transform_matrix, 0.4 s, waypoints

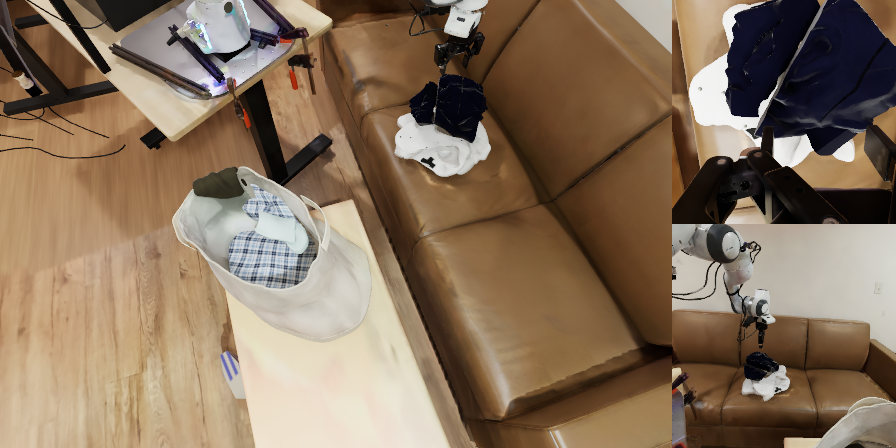R 582 396 336, 4 6 -100, 51 86 7, 69. Camera 948 -523 1137, -31 32 -90, 74 67 -2
matrix: -0.859 0.510 0.042 0.582 0.511 0.857 0.059 0.396 -0.006 0.073 -0.997 0.336; gripper: 0.069

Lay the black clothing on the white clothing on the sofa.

matrix: -0.855 0.518 0.022 0.526 0.518 0.853 0.068 0.358 0.017 0.069 -0.997 0.426; gripper: 0.088
